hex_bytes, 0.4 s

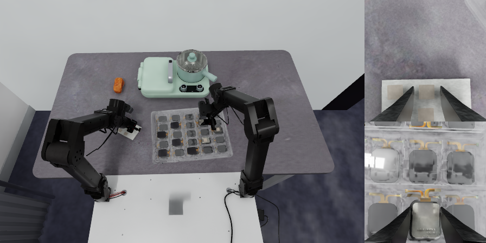R 115 889 487, -42 90 -6, -12 1 99, 34. L -244 899 470, 19 91 37, 89 0 -46, 30. Camera 916, 1 88 48, 100 -2 0

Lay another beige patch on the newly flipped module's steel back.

80080280D800800800B227FD802807800800800AB0
